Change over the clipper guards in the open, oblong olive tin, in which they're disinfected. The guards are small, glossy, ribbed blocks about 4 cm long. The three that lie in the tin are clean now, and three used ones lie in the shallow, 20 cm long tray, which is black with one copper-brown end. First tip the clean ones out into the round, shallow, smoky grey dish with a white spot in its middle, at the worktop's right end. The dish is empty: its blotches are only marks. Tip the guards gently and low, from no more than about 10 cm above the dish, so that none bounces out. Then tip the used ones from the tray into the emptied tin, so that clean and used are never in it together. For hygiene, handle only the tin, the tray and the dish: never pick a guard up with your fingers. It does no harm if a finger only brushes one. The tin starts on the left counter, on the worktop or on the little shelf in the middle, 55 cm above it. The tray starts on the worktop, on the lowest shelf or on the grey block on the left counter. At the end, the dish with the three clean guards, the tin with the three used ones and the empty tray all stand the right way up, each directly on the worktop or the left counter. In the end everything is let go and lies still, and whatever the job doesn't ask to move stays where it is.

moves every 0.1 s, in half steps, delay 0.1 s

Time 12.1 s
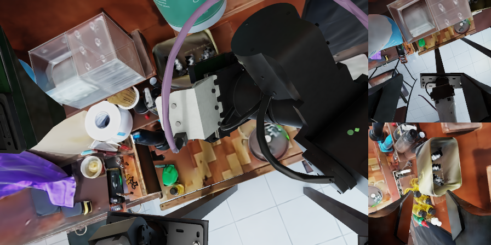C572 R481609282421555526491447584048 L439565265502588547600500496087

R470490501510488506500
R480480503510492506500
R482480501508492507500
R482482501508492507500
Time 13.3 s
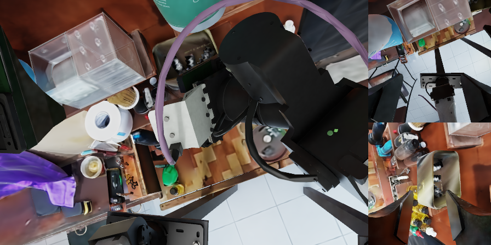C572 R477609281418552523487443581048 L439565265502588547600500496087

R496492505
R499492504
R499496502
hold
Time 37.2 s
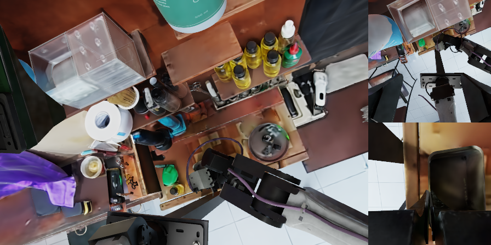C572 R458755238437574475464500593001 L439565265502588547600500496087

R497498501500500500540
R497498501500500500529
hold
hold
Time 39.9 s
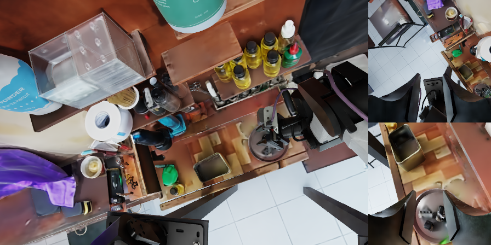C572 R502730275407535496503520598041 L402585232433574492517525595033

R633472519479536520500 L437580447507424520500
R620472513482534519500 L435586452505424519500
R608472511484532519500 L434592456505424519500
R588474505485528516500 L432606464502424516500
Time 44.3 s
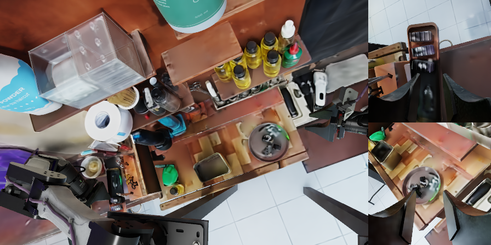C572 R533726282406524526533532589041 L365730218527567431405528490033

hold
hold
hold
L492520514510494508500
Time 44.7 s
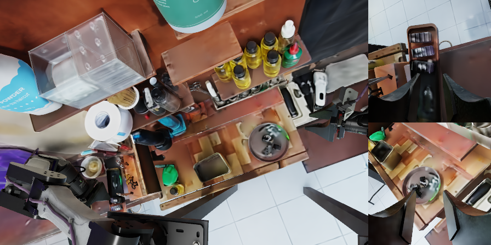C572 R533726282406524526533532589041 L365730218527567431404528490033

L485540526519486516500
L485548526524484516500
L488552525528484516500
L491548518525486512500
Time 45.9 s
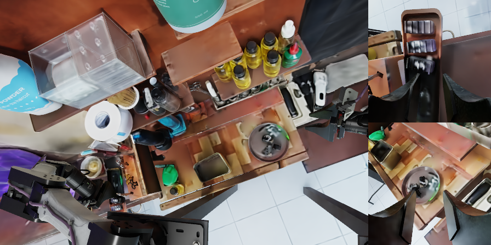C572 R533726282406524526533532589041 L367738220528576441404524485033

L482502512511498504500
L484504513512498503500
L484504513512498503500
L480502512509498504500
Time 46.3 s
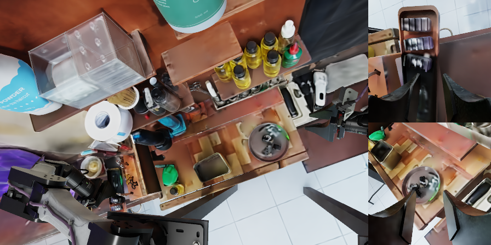C572 R533726282406524526533532589041 L366738221529576442404524485033

L480502507507498505500
L483500504504500506500
L494502500
hold
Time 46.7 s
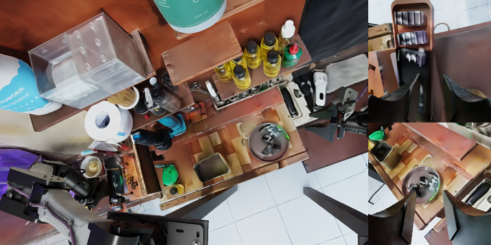C572 R533726282406524526533532589041 L364738222528579445404523485033

L496498500
L494496500
L496496499
L496494500
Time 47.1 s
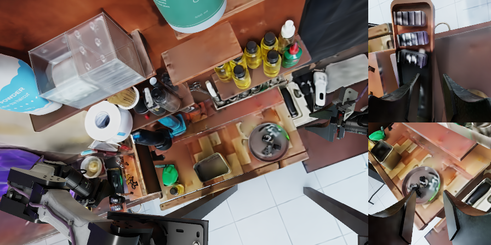C572 R533726282406524526533532589041 L365739222527579445404523485033

L494494500
L491494501
L488492502
L489492500
L491494501
L491494501
L488494502
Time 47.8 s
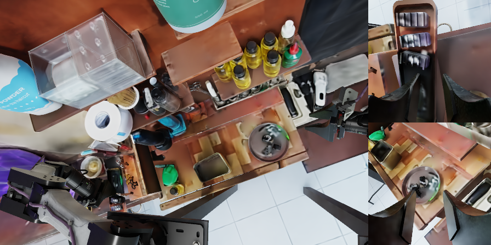C572 R533726282406524526533532589041 L365740222528579445404524485033

L488494502
L491494501
L493496501
L494496500
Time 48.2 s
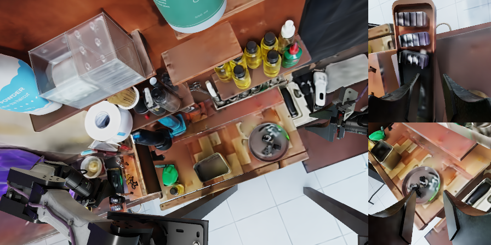C572 R533726282406524526533532589041 L365739222528579445404523485033

hold
hold
hold
hold
L503500499498500499467
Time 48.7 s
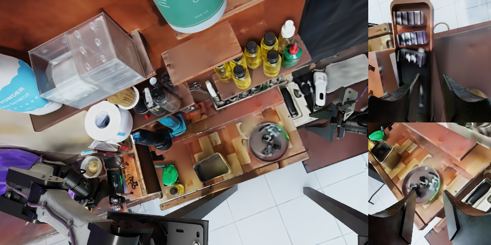C572 R533726282406524526533532589041 L364739222527579445404523485033

L503500499498500499467
L503502499500500500483
hold
hold
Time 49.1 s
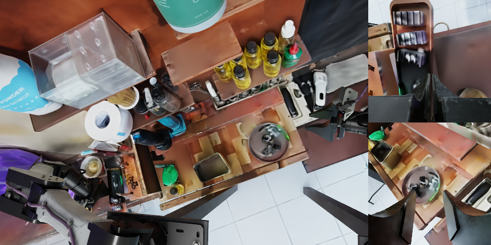C572 R533726282406524526533532589041 L364739222527579445404523485003

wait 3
L481488505500500504498
L463478511503500510498
L461476510503500510498
L467468513501500507498
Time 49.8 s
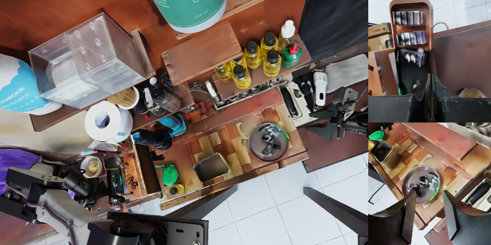C572 R533726282406524526533532589041 L362738222525580446403521486003

L478464511
L492460510499500497498
L496458511
L501474509500500496498
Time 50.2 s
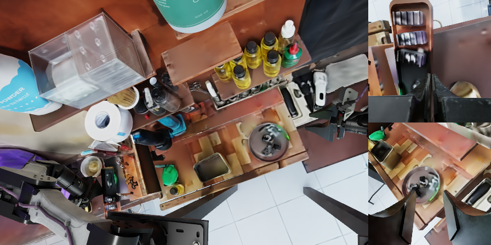C572 R533726282406524526533532589041 L359735223524581446403519486003

L511484504499500493498
L517494500499500493498
L522498500497500490498
L526502500497500490498
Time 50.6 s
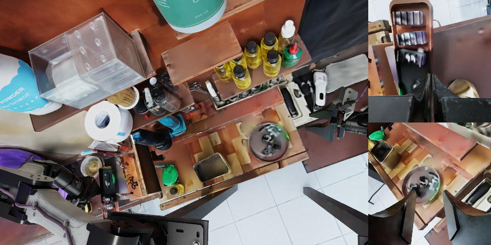C572 R533726282406524526533532589041 L359733223524581446403519486003

L527506498497500490498
L529508497497500490498
L529506497497500490498
L529506497497500490498
L529506497497500490498
L529506497497500490498
L529506497497500490498
L529506497497500490498
L527506496497500490498
L527506496497498490498
L526506495497498490498
L520506497499498493498
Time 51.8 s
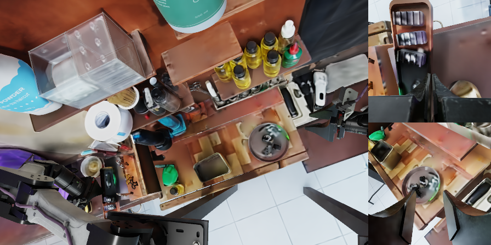C572 R533726282406524526533532589041 L361734223526580446403522485003

L509504499
L497498501
L490498503
L492498503
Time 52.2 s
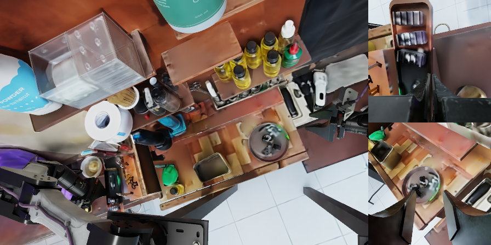C572 R533726282406524526533532589041 L363734222528579445404524485003

L492498503
L497500503
L497500503
L497500503
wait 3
L482500497500510504498
L465502490501518509498
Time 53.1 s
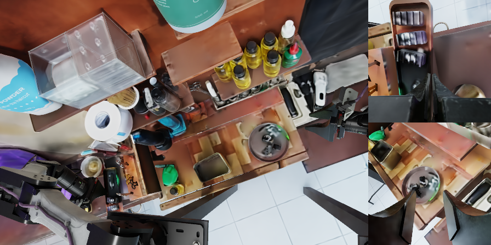C572 R533726282407524526533532589041 L363734223528579446404523485003

L446476485501530509498
L430452481502542512498
L415404477502552512498
L385366480503558519498
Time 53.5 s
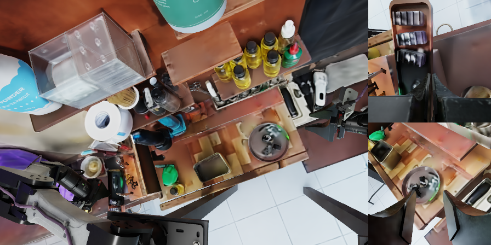C572 R533726282407524526533532589041 L366734221526579444404529495003

L373336490506566524498
L380328499505572526498
L415326503503574520498
L441328502500574517498
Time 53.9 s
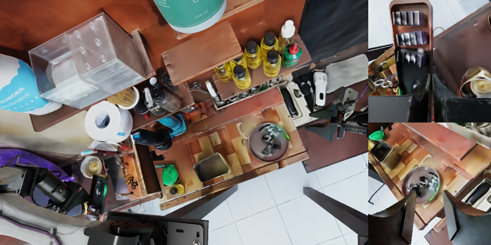C572 R533726282407524526533532589041 L358708219508582444407527527003

L463330507500574517498
L472328517503576519498
L478326523504576521498
L483326527504576523498
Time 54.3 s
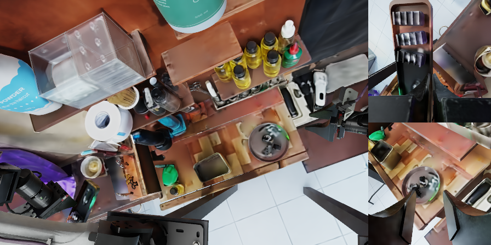C572 R533726282407524526533532589041 L364683219493584447422529556003

L493332529505574526498
L507336531506574524498
L527346530504572521498
L538354528503570519498
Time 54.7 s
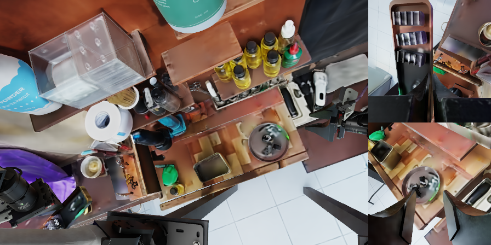C572 R533726282407524526533532589041 L372661221476585454441525577003

L546364529503568519498
L558374528503566519498
L571384526501560518498
L578392525501556518498
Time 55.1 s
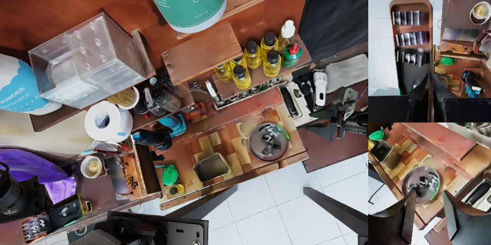C572 R533726282407524526533532589041 L383640225458585467466519592003

L575394532505550526498
L571394537506544533498
L569404554514538536498
L565410565517532537498
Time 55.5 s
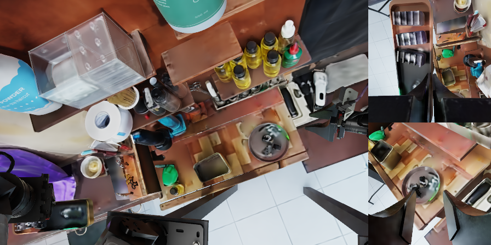C572 R533726282407524526533532589041 L398623231444581484492514599003

L562436572522522530498
L559448580528514526498
L556460585534508522498
L558470592539504520498
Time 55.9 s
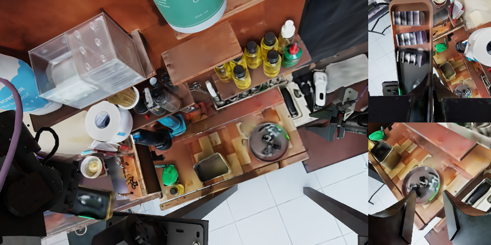C572 R533726282407524526533532589041 L414618241438579501515510598003

L560494580537500515498
L565516569532496511498
L579534566532496502498
L594546566532500496498
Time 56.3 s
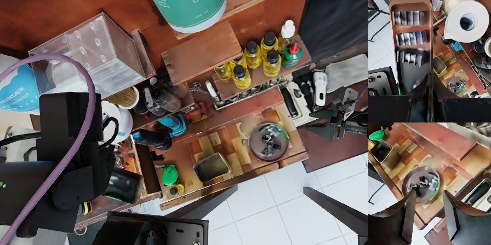C572 R533726282407524526533532589041 L430621251439578514527504596003

L612566560528512494498
L625582554523522492498
L636600554520534487498
L641612557518542481498
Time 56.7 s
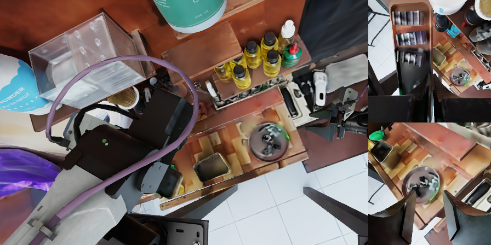C572 R533726282407524526533532589041 L446631253440578519540508591003

L632624553514548482498
L624630550509554482498
L610630548509556482498
L601626549507558481498
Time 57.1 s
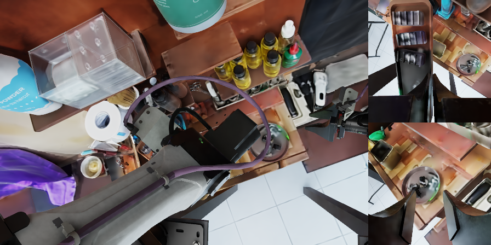C572 R533726282407524526533532589041 L461651255446580528562514577003

L592620554507560481498
L590616560508562480498
L581612562508562480498
L575608565510564480498
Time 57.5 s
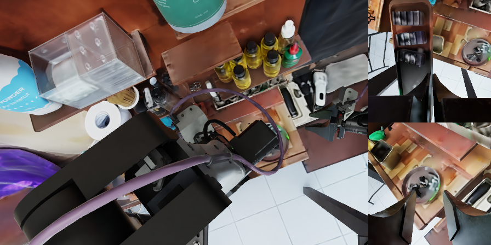C572 R533726282407524526533532589041 L469671256455583534579519558003

L569604564511566483498
L568602568512568481498
L568600572514572480498
L563598575516574481498
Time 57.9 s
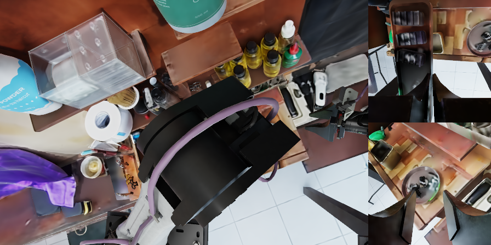C572 R533726282407524526533532589041 L471690257466586538593523530003

L548594569517576483498
L537590564517578483498
L517580550516578487498
L499572534513578490498
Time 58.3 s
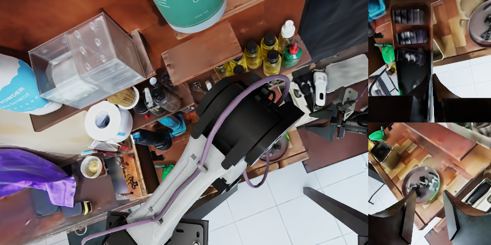C572 R533726282407524526533532589041 L470712258482590541597522493003

L476558501505572493498
L462548476496568499498
L455526456487560501498
L457514446480554503498
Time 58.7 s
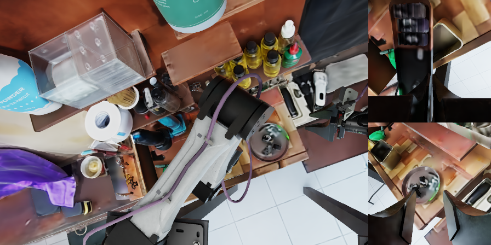C572 R533726282407524526533532589041 L459723247487594532591524467003

L470502458479548498498
L474496462479544498498
L476496462477538499498
L476496458474534500498
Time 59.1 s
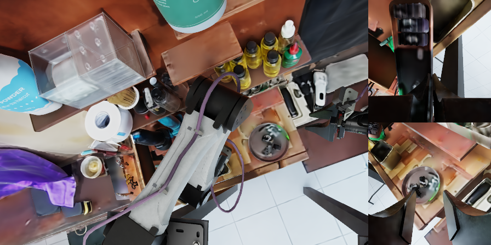C572 R533726282407524526533532589041 L451726238489598518583519447003

L472492446464530503498
L473488438457526506498
L477484445452528511498
L480480460452532513498
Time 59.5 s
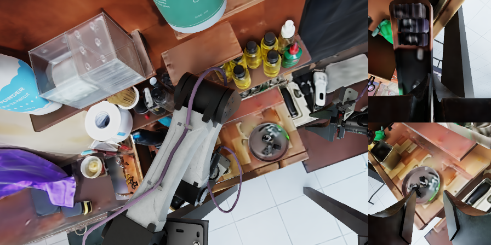C572 R533726282407524526533532589041 L446726227485599496575509434003

L484476487456534519498
L485474500461534523498
L477474493460538529498
L463470479460540536498
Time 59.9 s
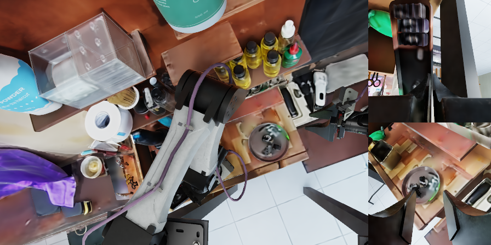C572 R533726282407524526533532589041 L445726227477596482566502425003

L464472483464538537498
L468476489469536535498
L477486497478530528498
L481494499482526523498
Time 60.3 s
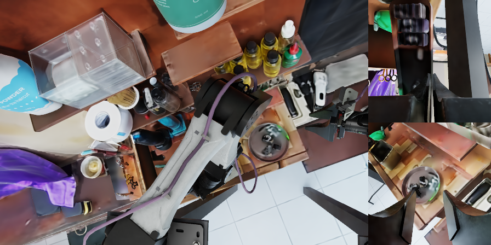C572 R533726282407524526533532589041 L446727230462590477552500415003

L486488499488518514498
L493486501493512506498
L489480496494508504498
L487480495494508504498
